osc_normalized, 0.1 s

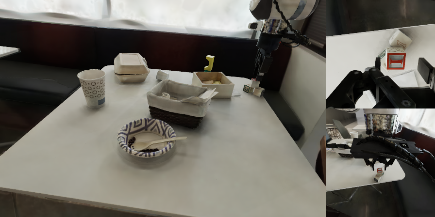R 366 -436 80, -1 1 -100, -33 94 1, 60. Camera 297 407 358, 44 -73 -52, -83 -55 5

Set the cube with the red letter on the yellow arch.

[-0.001, 0.002, -0.027, 0.000, 0.000, 0.000, -0.37]
